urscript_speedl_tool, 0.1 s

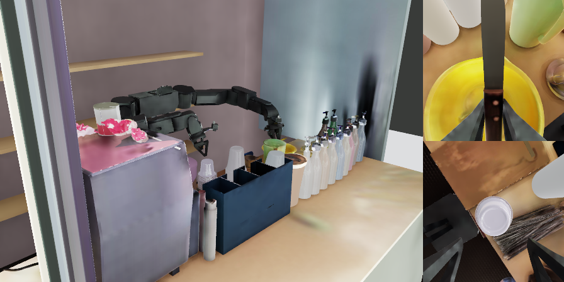R -40 633 1603, 31 95 8, 24 0 -97, 79. L 365 712 1945, 16 78 -60, -98 3 -21, 21. Base. Camera 829, 0 34 94, 100 0 0

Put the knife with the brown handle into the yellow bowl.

speedl(in_tool([-0.064, 0.002, 0.178, 0.03, -0.26, 0.02]), a=5) # right
rq_move(52) # right
speedl(in_tool([-0.051, 0.007, 0.144, -0.04, 0.00, 0.03]), a=5) # left
rq_move(231) # left
set_base([0.000, 0.000, 0.00])
